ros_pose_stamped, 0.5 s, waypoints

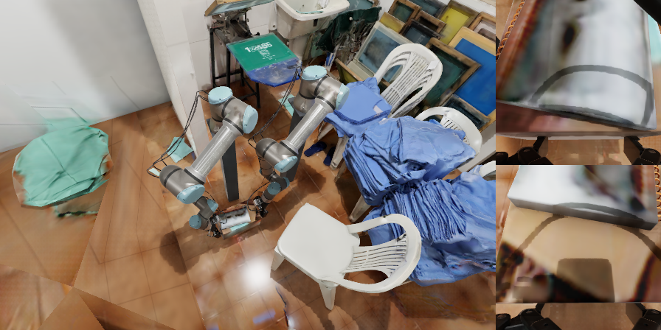R -272 141 -654, -1 37 -93, 100 10 3, 88. L -300 433 -651, 6 -39 -92, -100 -9 -3, 88. Camera -914 440 999, 52 -19 -83, -34 -94 0
right_pose: {position: {x: -0.2723, y: 0.1414, z: -0.6540}, orientation: {x: -0.658, y: -0.728, z: -0.136, w: 0.132}}
right_gripper: {position: 0.0876}
left_pose: {position: {x: -0.2995, y: 0.4329, z: -0.6514}, orientation: {x: 0.720, y: -0.663, z: 0.158, w: 0.127}}
left_gripper: {position: 0.0876}

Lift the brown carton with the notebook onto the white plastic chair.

right_pose: {position: {x: -0.2823, y: 0.1368, z: -0.6165}, orientation: {x: -0.654, y: -0.731, z: -0.140, w: 0.138}}
left_pose: {position: {x: -0.3142, y: 0.4194, z: -0.6179}, orientation: {x: 0.725, y: -0.657, z: 0.159, w: 0.131}}
